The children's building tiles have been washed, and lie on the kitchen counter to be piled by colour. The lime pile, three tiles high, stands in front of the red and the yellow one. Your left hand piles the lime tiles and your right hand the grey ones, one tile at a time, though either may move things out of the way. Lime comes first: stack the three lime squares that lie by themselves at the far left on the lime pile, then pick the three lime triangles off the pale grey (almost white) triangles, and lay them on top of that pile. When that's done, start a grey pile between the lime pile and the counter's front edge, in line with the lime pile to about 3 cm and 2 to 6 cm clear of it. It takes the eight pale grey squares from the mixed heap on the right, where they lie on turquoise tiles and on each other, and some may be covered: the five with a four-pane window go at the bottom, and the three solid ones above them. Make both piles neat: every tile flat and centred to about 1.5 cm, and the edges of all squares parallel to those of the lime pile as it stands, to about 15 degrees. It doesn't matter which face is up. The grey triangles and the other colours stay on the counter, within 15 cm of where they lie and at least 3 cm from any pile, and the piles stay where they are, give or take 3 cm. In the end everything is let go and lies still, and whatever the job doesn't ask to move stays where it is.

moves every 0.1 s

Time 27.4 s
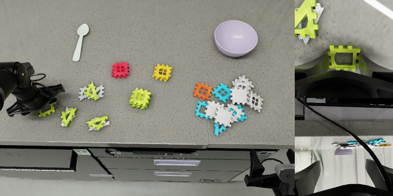C563 R575663289492536593400495493085 L416680329498599514410504457049

L500500500500500500460
L500500500500500500460
L500500500500500500460
L500500500500500500460
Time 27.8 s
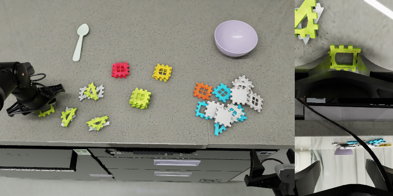C563 R575663289492536593400495493085 L416680329498599514410504457047

L500492500
L500483500
L500478500
L500475500
L500481499
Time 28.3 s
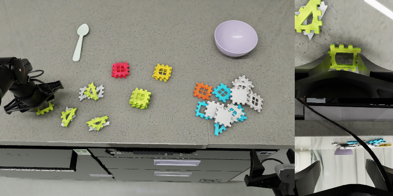C563 R575663289492536593400495493085 L416676329498599514410504456047

L500487499
L500491499
L500492500
L500492500
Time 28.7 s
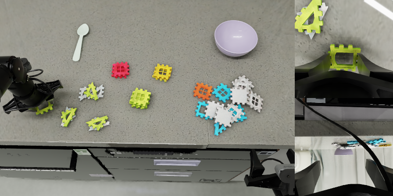C563 R575663289492536593400495493085 L416675329498599514410504456047

L500492500
L500494500
L500496500
hold
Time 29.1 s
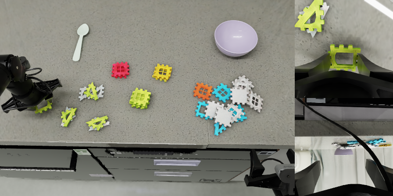C563 R575663289492536593400495493085 L416673329498599515410504456047

hold
hold
hold
L512499502500502500490
L524498503
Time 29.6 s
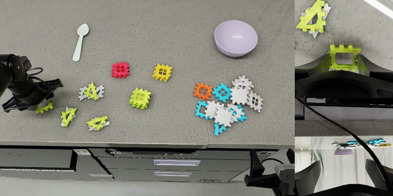C563 R575663289492536593400495493085 L419673329498599515409505458047

L546495505500510500490
L561494506500515500490
L571493507500525500490
L574494507500530501490
